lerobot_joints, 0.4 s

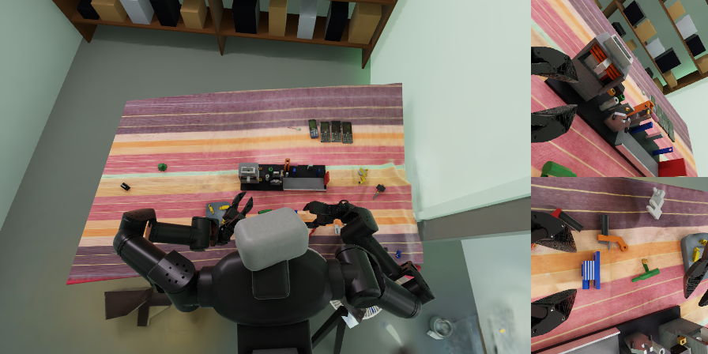R joints 28 -46 5 -137 15 35 64, 236 -172 81, 8 54 -84, 99 -15 -1, 54. L joints -64 55 -130 -121 39 0 58, 347 88 92, 79 -44 -43, -61 -67 -43, 32. Camera 66 0 1286, 30 0 -96, -5 -100 -2
{"right_j1.pos": 28.5, "right_j2.pos": -45.6, "right_j3.pos": 5.2, "right_j4.pos": -136.8, "right_j5.pos": 14.5, "right_j6.pos": 35.2, "right_j7.pos": 64.2, "right_grip.pos": 59, "left_j1.pos": -63.6, "left_j2.pos": 54.9, "left_j3.pos": -129.9, "left_j4.pos": -121.5, "left_j5.pos": 38.8, "left_j6.pos": -0.4, "left_j7.pos": 57.6, "left_grip.pos": 35}

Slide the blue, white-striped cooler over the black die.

{"right_j1.pos": 25.4, "right_j2.pos": -44.1, "right_j3.pos": 10.3, "right_j4.pos": -133.6, "right_j5.pos": 16.4, "right_j6.pos": 34.5, "right_j7.pos": 62.6, "right_grip.pos": 60, "left_j1.pos": -63.6, "left_j2.pos": 54.9, "left_j3.pos": -129.9, "left_j4.pos": -121.5, "left_j5.pos": 38.8, "left_j6.pos": -0.4, "left_j7.pos": 57.6, "left_grip.pos": 36}
